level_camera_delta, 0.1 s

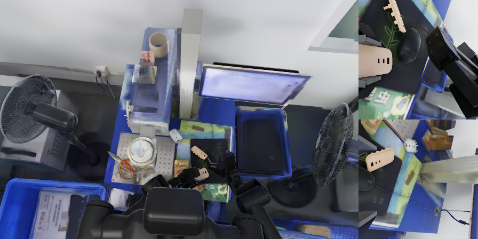R 199 1252 300, -30 57 76, 93 -1 37, 95. L 116 1330 215, 70 64 32, 42 0 -91, 52. Camera 1362, 1 93 36, 100 -1 0

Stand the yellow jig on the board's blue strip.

R507498502500505500494 L502500501500500500459
